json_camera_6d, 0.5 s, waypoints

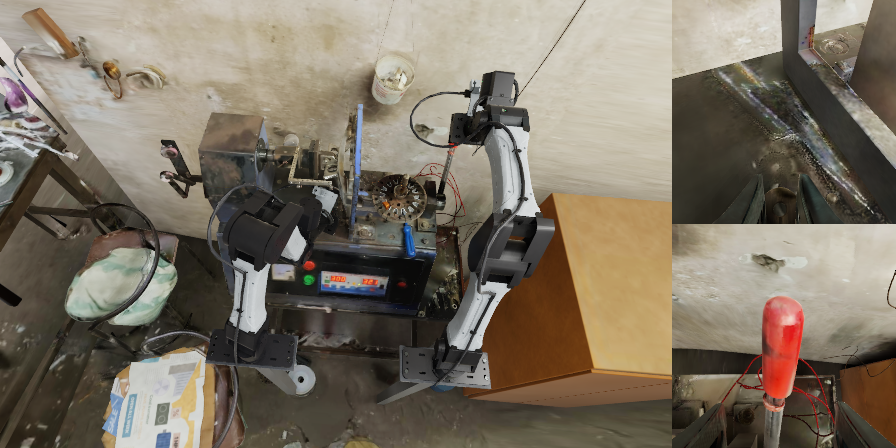R 319 -229 926, 4 -17 99, 100 8 -2, 54. L -12 -57 1074, 40 -50 77, 89 41 -19, 18. Camera 1266, 2 -48 -88
{"right": {"position": [0.319, -0.229, 0.926], "rotation": [0.077, -0.983, -0.169, 0.996, 0.082, -0.022], "gripper": 0.054}, "left": {"position": [-0.012, -0.057, 1.074], "rotation": [0.219, -0.760, -0.612, 0.891, 0.411, -0.191], "gripper": 0.018}}

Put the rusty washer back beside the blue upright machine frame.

{"right": {"position": [0.319, -0.229, 0.926], "rotation": [0.076, -0.983, -0.169, 0.997, 0.081, -0.020], "gripper": 0.055}, "left": {"position": [-0.006, -0.069, 1.092], "rotation": [0.207, -0.784, -0.585, 0.907, 0.378, -0.186], "gripper": 0.013}}
